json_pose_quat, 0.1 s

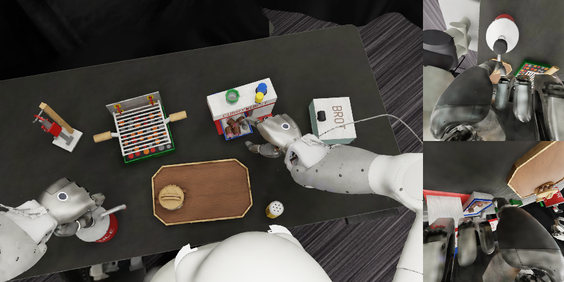R 500 -88 58, 19 48 -85, -97 -5 -25, 31, tips -42 -81 200, -39 -121 200, -17 -80 100, 3 -81 94, 21 -87 83. L 309 310 179, -4 -3 -100, 88 -47 -3, 0, tips -27 99 189, -28 104 190, -12 79 100, 8 81 93, 26 87 83. Camera 179 44 1070, 30 -3 -95, -9 -100 0
{"right": {"position": [0.500, -0.088, 0.058], "rotation": [0.255, -0.720, 0.639, 0.091], "gripper": 0.031, "thumb": [-0.042, -0.081, 0.200], "index": [-0.039, -0.121, 0.200], "middle": [-0.017, -0.080, 0.100], "ring": [0.003, -0.081, 0.094], "little": [0.021, -0.087, 0.083]}, "left": {"position": [0.309, 0.310, 0.179], "rotation": [0.001, 0.858, 0.514, -0.027], "gripper": 0.000, "thumb": [-0.027, 0.099, 0.189], "index": [-0.028, 0.104, 0.190], "middle": [-0.012, 0.079, 0.100], "ring": [0.008, 0.081, 0.093], "little": [0.026, 0.087, 0.083]}}

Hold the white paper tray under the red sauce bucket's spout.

{"right": {"rotation": [0.254, -0.720, 0.640, 0.091], "gripper": 0.030, "thumb": [-0.043, -0.081, 0.200], "ring": [0.003, -0.081, 0.093]}, "left": {"position": [0.293, 0.331, 0.179], "rotation": [-0.001, 0.896, 0.443, -0.004], "thumb": [-0.027, 0.098, 0.189], "middle": [-0.012, 0.080, 0.100]}}
